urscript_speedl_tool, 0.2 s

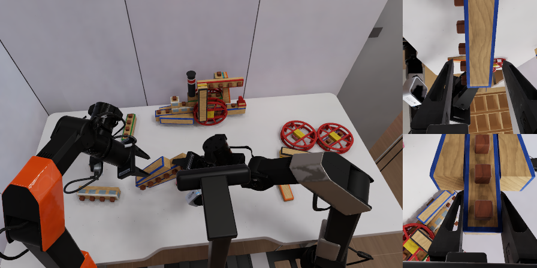R -65 677 430, -77 47 43, -58 -80 -15, 31. L -153 662 414, 56 81 16, -15 -10 98, 50. Camera 830, 0 78 62, 100 0 0

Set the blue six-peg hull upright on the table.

speedl(in_tool([0.000, 0.000, 0.000, 0.04, 0.02, -0.01]), a=5) # right
rq_move(255) # right
speedl(in_tool([-0.001, 0.002, -0.058, -0.01, 0.00, 0.00]), a=5) # left
rq_move(124) # left
